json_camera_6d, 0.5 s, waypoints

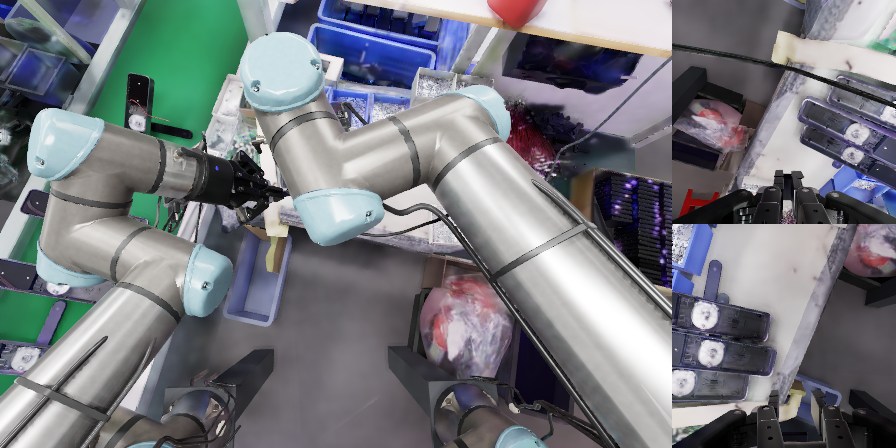R -55 -66 559, -2 24 97, 18 96 -23, 33. L -117 -57 550, 58 8 81, -19 -95 23, 10. Camera 746, 2 -24 -97
{"right": {"position": [-0.055, -0.066, 0.559], "rotation": [0.983, -0.174, 0.062, 0.183, 0.956, -0.231], "gripper": 0.033}, "left": {"position": [-0.117, -0.057, 0.550], "rotation": [-0.793, 0.285, 0.538, -0.185, -0.955, 0.232], "gripper": 0.010}}

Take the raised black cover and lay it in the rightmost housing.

{"right": {"position": [0.082, -0.043, 0.544], "rotation": [0.913, 0.399, -0.081, -0.407, 0.885, -0.228], "gripper": 0.033}, "left": {"position": [-0.285, -0.046, 0.554], "rotation": [-0.932, 0.093, 0.351, -0.020, -0.978, 0.206], "gripper": 0.000}}
